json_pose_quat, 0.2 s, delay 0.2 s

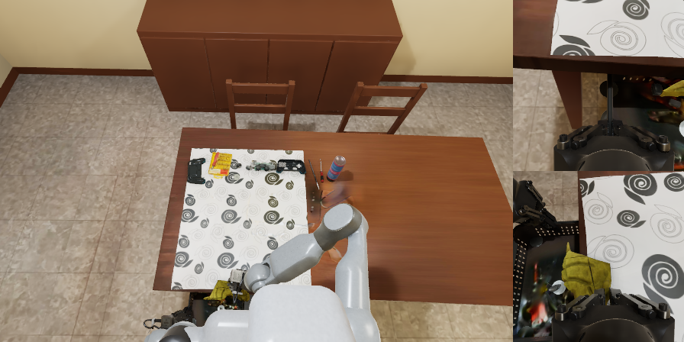R 213 149 22, 4 44 -90, 100 -7 1, 9. L 120 318 -70, 50 -13 -86, -2 -99 13, 6. Camera 60 28 1347, 47 1 -89, 2 -100 0
{"right": {"position": [0.213, 0.149, 0.022], "rotation": [0.151, -0.711, -0.665, -0.169], "gripper": 0.009}, "left": {"position": [0.120, 0.318, -0.070], "rotation": [0.068, 0.964, 0.007, 0.256], "gripper": 0.006}}

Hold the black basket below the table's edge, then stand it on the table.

{"right": {"position": [0.197, 0.149, 0.022], "rotation": [0.154, -0.710, -0.666, -0.168], "gripper": 0.000}, "left": {"position": [0.121, 0.318, -0.070], "rotation": [0.068, 0.964, 0.008, 0.257], "gripper": 0.000}}
